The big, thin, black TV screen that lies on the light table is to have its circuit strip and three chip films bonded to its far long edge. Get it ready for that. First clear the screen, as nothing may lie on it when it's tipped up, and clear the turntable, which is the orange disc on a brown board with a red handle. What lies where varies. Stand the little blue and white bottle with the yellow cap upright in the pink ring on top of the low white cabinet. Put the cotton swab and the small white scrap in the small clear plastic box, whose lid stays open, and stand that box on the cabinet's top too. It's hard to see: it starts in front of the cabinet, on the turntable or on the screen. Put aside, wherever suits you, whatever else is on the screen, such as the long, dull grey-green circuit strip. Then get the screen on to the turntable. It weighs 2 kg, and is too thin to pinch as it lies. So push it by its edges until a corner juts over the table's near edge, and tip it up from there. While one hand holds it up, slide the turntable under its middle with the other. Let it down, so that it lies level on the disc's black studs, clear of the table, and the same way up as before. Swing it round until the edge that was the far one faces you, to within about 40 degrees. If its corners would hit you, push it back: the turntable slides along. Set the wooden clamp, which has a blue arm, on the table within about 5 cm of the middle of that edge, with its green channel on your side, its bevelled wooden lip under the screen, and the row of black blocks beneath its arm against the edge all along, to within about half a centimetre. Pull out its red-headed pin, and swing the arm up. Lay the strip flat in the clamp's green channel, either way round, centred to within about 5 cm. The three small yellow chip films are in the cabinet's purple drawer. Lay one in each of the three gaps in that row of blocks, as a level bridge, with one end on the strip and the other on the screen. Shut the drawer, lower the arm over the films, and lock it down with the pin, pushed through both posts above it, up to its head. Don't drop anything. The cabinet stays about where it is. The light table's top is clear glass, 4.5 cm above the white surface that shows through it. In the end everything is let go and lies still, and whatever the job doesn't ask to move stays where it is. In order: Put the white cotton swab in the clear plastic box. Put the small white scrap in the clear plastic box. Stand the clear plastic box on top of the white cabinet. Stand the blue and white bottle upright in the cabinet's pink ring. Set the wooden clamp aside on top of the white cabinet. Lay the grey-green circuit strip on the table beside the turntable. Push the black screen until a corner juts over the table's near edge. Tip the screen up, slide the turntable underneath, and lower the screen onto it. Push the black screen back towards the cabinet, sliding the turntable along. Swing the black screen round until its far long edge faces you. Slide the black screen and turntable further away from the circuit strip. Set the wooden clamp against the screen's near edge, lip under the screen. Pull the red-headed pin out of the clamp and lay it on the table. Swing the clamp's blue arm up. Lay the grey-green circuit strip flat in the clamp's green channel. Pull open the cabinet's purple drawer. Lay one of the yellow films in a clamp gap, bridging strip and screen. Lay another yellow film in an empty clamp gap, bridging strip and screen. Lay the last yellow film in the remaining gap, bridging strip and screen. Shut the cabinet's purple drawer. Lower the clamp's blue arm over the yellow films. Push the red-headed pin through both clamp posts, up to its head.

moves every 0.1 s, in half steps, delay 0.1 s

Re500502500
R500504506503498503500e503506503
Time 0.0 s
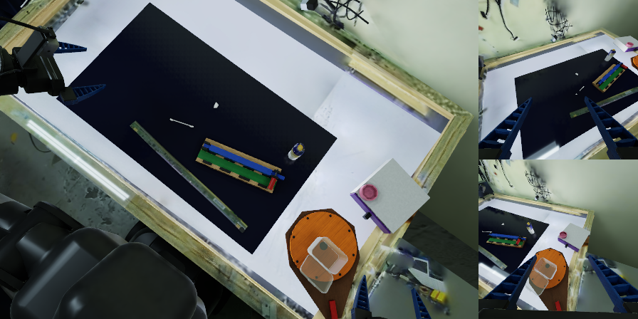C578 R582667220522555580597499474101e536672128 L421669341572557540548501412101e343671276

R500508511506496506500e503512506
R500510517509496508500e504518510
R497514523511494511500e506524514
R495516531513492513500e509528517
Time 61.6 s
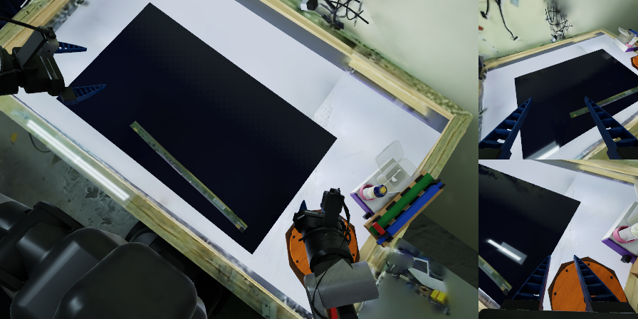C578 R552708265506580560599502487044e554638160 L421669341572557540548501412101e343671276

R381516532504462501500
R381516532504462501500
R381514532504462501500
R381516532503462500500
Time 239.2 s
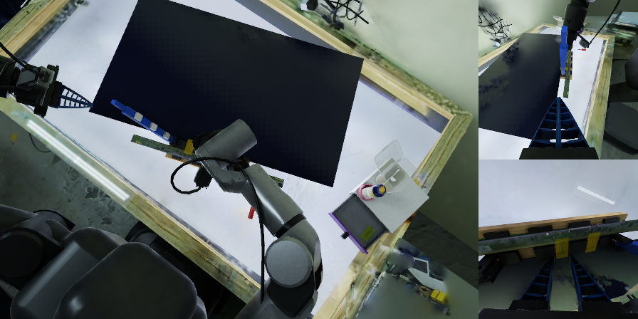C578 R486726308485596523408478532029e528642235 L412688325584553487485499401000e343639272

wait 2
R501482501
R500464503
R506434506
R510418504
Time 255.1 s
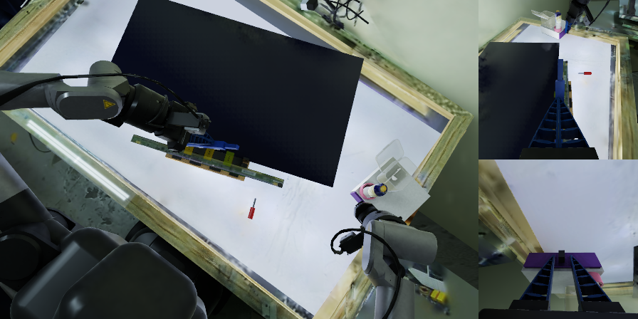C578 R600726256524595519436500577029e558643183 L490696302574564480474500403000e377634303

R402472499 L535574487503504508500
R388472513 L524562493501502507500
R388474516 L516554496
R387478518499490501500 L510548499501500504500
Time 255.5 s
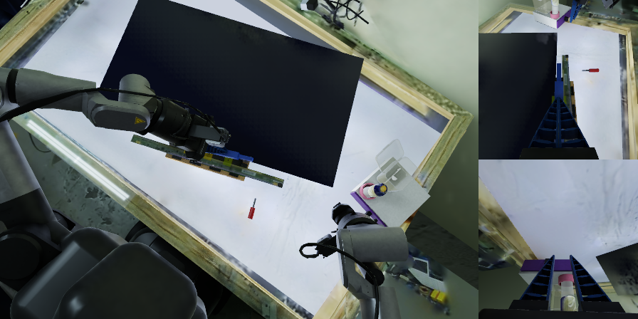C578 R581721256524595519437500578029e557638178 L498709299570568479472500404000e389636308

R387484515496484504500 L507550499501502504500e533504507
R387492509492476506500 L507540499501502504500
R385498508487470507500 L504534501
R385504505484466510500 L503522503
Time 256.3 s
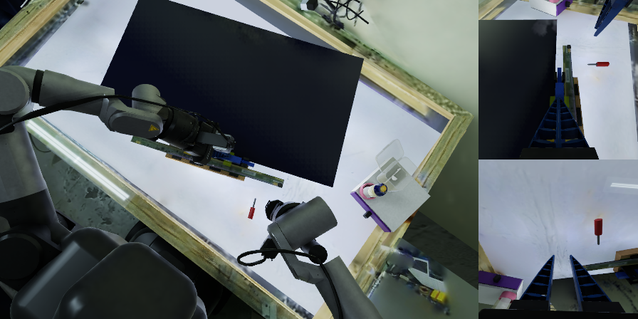C578 R535720258507599509413502550029e554634192 L500720299568570480472500404000e395638310

R401506501486466509500e475486562
R424506500489476506500e476484550
R448504502492484503500
R475502500496492501500
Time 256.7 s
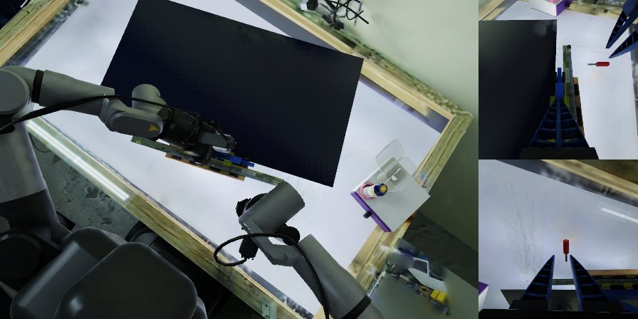C578 R517721258500600501405500531029e551633203 L500720299568570480471500404000e395638310

R492500500
R500498500
hold
R500510500
R500520500
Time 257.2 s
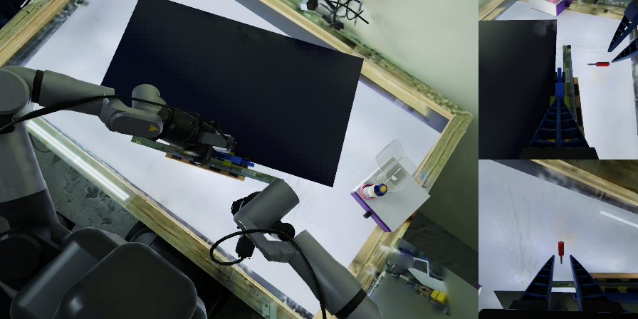C578 R515722258500600500404500529029e550633205 L500720299568570480471500404000e395638310

R500534494500498500500
R500538494
R499534493
R499528496
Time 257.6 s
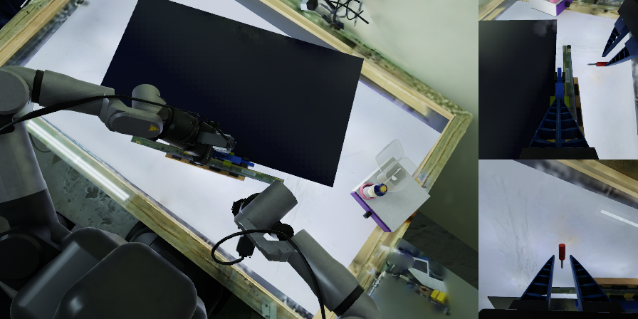C578 R516727259500600501404500529029e550635206 L500720299568570480471500404000e395638310

R499522496
R499516496
R499508496
R499504496
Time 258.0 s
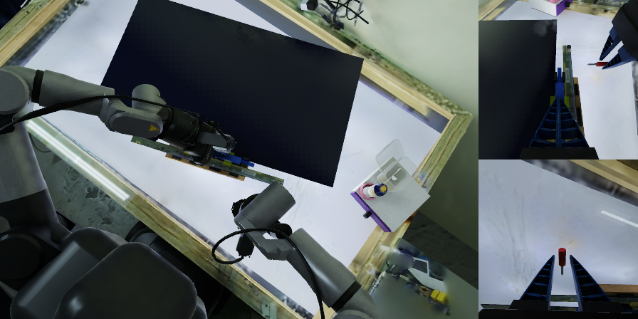C578 R516731259500600501404500528029e551637207 L500720299568570480471500404000e395638310

R499502499
hold
R500502497
R500502497
R499502496
R500502497
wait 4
R499500499497500500471
R499500499499500501470
R499500499500498500484
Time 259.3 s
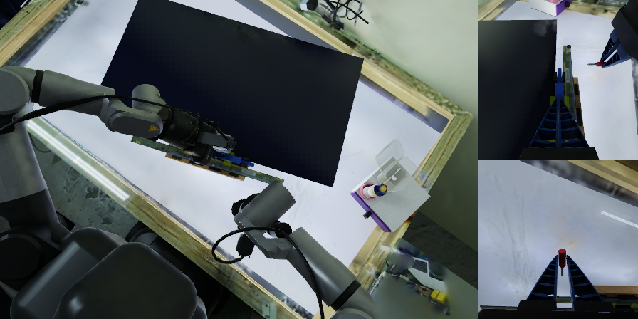C578 R515731258500600500404500528014e550637207 L500720299568570480471500404000e395638310

R500500500500500500488
R500498500500500500488
R499498499500500500488
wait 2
R500474500
R499448501
R482446535509500514490
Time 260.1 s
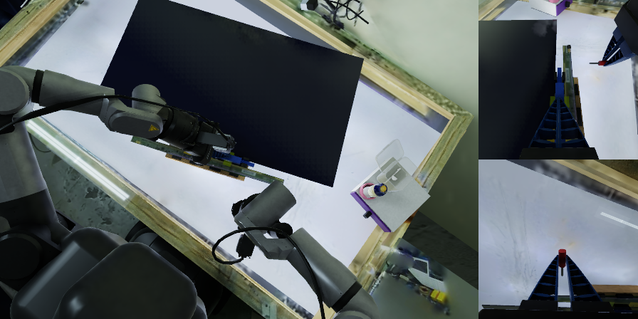C578 R515728257499600499404500528013e551636206 L500720299568570480471500404000e395638310

R465458561517502528490
R457480575521504538490
R452496579520504542490
R473504564511504528490
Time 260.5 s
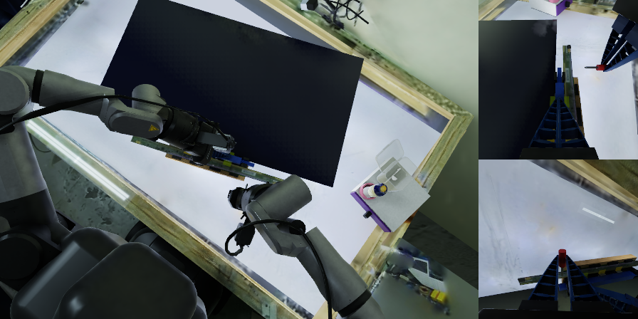C578 R507721270478597511407476527013e552637205 L500720299568570480471500404000e395638310

R492504548506504514490
R497500525
R499500510
hold
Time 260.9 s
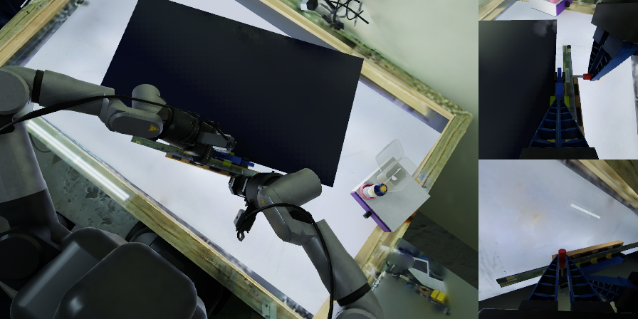C578 R506722278469594515410466528013e552642207 L500720299568570480471500404000e395638310

hold
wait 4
R500500506
R500500511
R501500513
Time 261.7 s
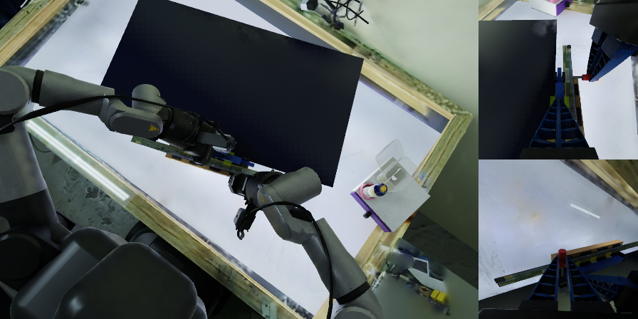C578 R505722279469594516410465528013e552642207 L500720299568570480471500404000e395638310

R503500511
R504500510
R504500510
R503500508
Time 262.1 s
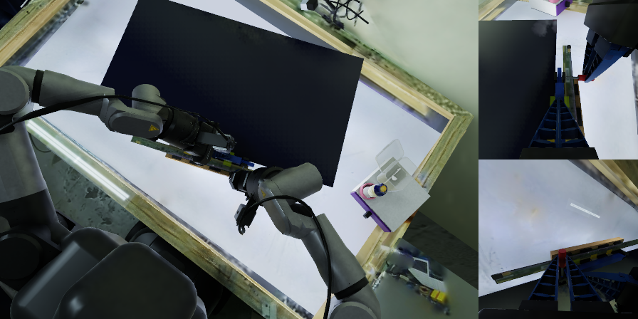C578 R506722281469594516410465528013e551643209 L500720299568570480471500404000e395638310

R503500508
R501500510
R501498510
R500498506
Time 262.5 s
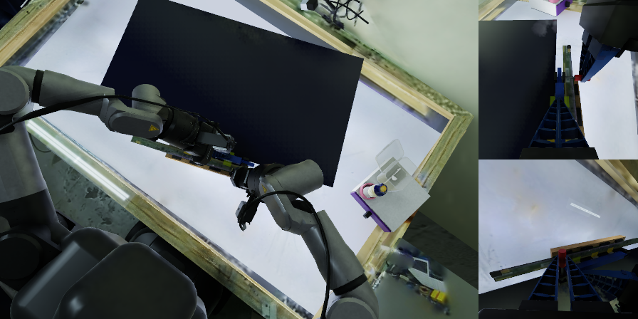C578 R507722283469594515410465528013e551643210 L500720299568570480471500404000e395638310

hold
hold
hold
R503498508
R504498518
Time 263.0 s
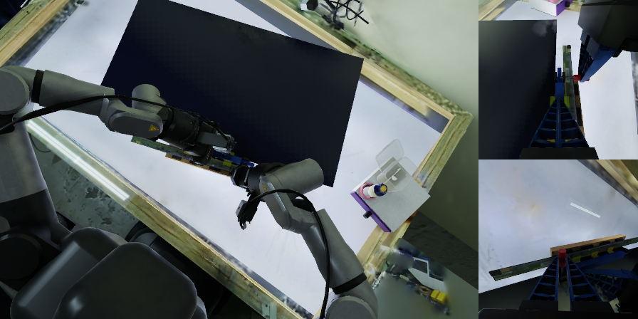C578 R507722284469594515410466528013e550643211 L500720299568570480471500404000e395638310

R504500521
R503500517
R503500511
R501500510
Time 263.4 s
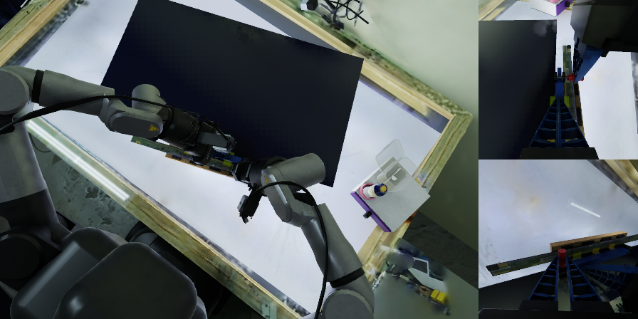C578 R508722287469594515410466528013e549644213 L500720299568570480471500404000e395638310

R500500511
R503500514
R503500517
R504500518
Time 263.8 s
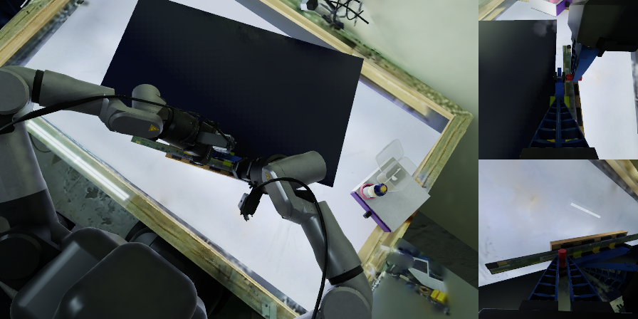C578 R508722288469594514410466528013e549644215 L500720299568570480471500404000e395638310

R501500516
R501500513
R501500510
R501500510
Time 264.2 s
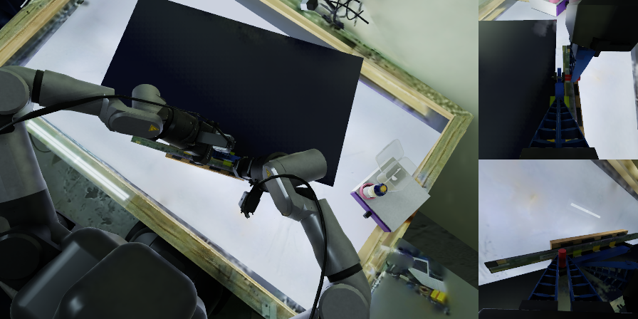C578 R508722288468594514410466528013e548645215 L500720299568570480471500404000e395638310

R501500510
R501500510
R501500510
R501500510
R501500510
R501500510
R501500510
R501500510
R501500510
R500500506504500499515
R497500500504500499515
R499500499501500499512 L497476500
R503500497 L497452500
R513476496 L476430507
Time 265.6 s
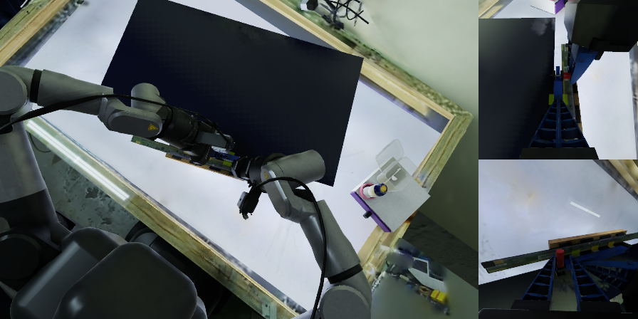C578 R507722289469594515410465527027e548644215 L498719298567571479471499404000e393637309

R520452491 L449428512
R542428483 L422442516
R556420469 L408452516
R576426454 L400458519
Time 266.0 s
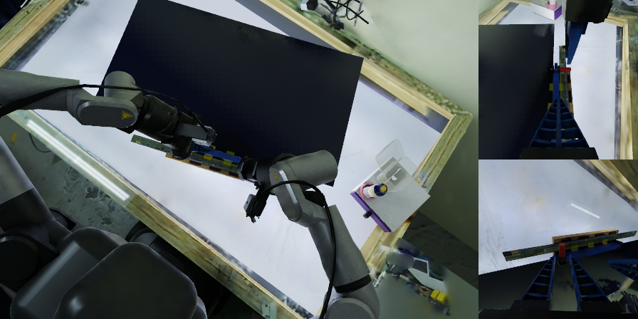C578 R513712285469594514410466527027e550640210 L485708300567571479471499404000e379634304

R582438446 L401458520
R582448443 L401458520
R575450447e508470441 L401458520
R558462462e501470456 L407460520
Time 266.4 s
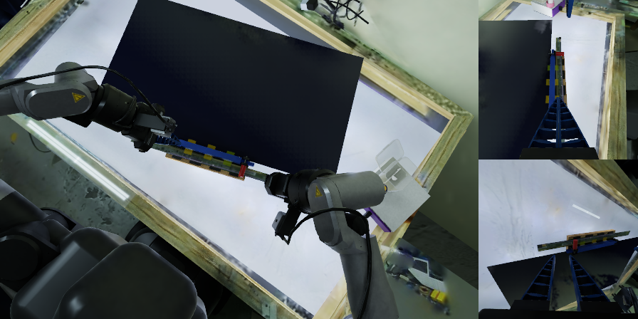C578 R528699274469594515410466526027e553636198 L463701304567571478470499405000e360635292

R547472470 L414462522
R523486483 L436468519
R510496496 L458474514
L480484509
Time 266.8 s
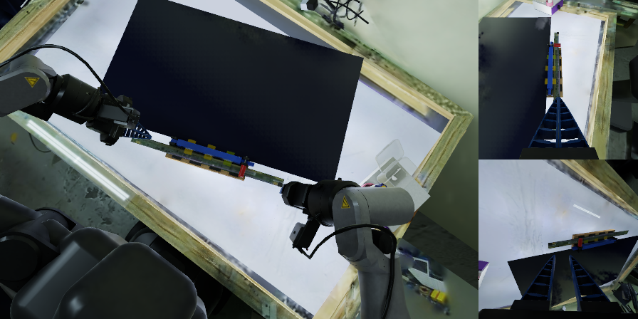C578 R535694270469594515410466527027e554632193 L446696306567571478471499404000e350637282

L499490507
L504492504
L504492504
L504492504
L503492503
L503492503
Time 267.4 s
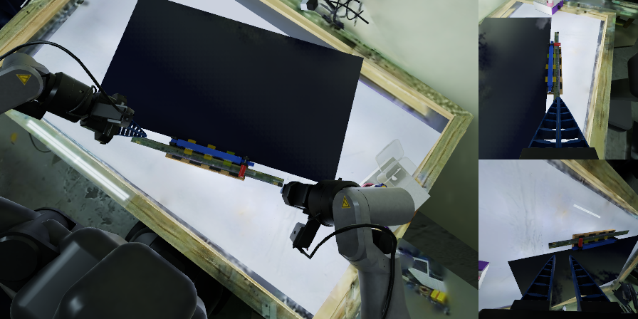C578 R535695270469594515410466527027e554632193 L445695307567571479471499404000e349637281

L503494503
L503494503
L503494503
L503496503
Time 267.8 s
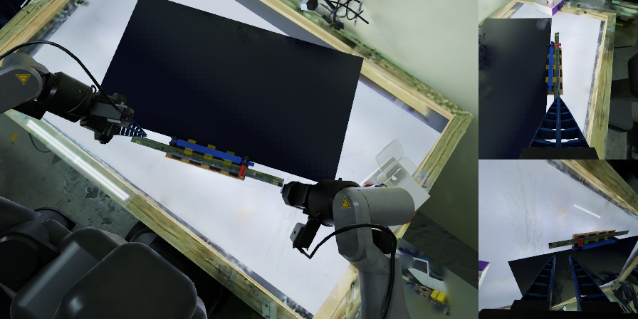C578 R535695270469594515410466527027e553632193 L445695307568571479471499404000e349637281

L503496503
hold
hold
hold
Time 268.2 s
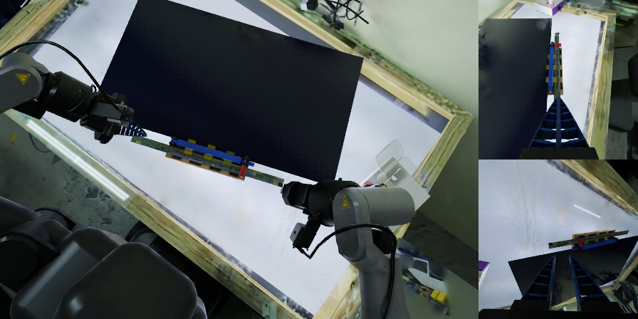C578 R535695270469594515410466527027e553632193 L445694307568571479471499404000e349637281

hold
hold
hold
hold
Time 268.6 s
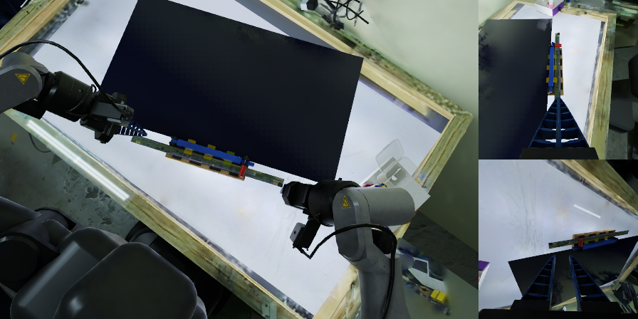C578 R535695270469594515410466527027e553632193 L445694307568570479471500404000e349637281

done
